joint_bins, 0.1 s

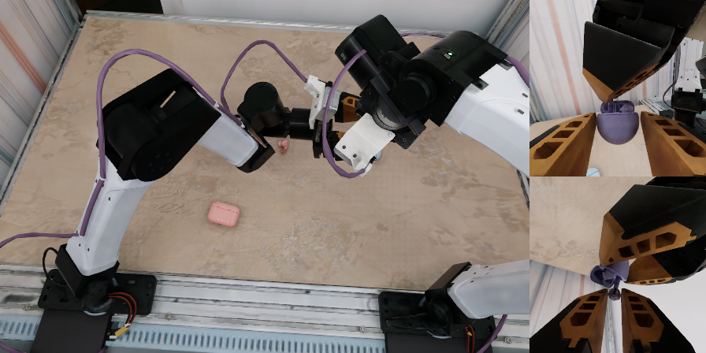R joints 42 79 77 -70 29 -106, 270 -175 233, 54 -18 -82, 56 81 19, 15. L joints -45 129 65 83 52 -13, 267 -155 201, -16 -97 20, -99 14 -9, 49. Camera -125 8 716, 48 1 -87, 6 -100 2

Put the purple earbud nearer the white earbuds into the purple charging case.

129 128 129 127 128 129 29 128 128 128 128 128 128 124
